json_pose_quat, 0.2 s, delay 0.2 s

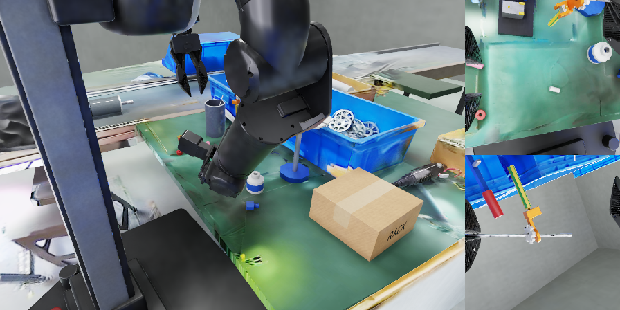R 266 -16 193, 78 57 25, 2 -42 91, 3. L 203 183 208, -1 -35 -94, -97 22 -7, 30. Camera -246 -626 523, 51 70 -50, 81 -59 0
{"right": {"position": [0.266, -0.016, 0.193], "rotation": [0.225, 0.372, 0.488, 0.757], "gripper": 0.003}, "left": {"position": [0.203, 0.183, 0.208], "rotation": [0.116, 0.608, -0.774, 0.136], "gripper": 0.030}}

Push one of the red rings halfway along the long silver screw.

{"right": {"gripper": 0.000}, "left": {"position": [0.165, 0.199, 0.132], "rotation": [0.046, 0.561, -0.825, 0.053], "gripper": 0.035}}
